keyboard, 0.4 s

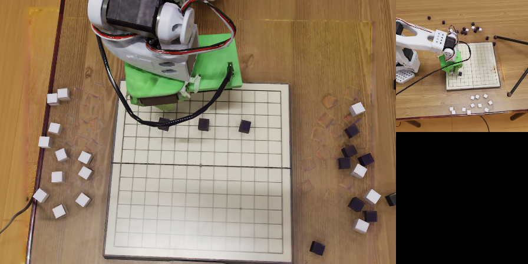R -47 373 126, 1 100 2, -10 -2 100, 9. Camera 417, -4 97 24, 100 4 0

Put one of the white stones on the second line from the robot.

> d7 f10 s1 k1 q1 x9
